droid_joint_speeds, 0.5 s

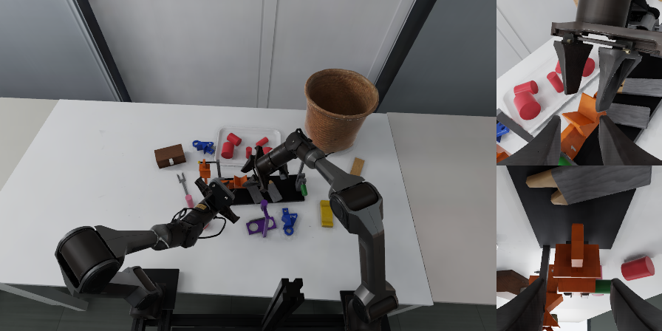R joints 30 124 -97 48 61 85, 373 47 103, -8 66 -75, -99 -14 -1, 52. L joints -44 79 -21 -22 -35 34, 298 94 155, 82 -44 -36, -57 -73 -39, 31. Camera -141 24 937, 56 2 -83, 6 -100 2

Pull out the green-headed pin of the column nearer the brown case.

[0.00, 0.00, 0.00, 0.00, 0.00, 0.00, 0.48, -0.26, 0.21, -0.03, -0.72, -0.30, -0.26, 0.68]
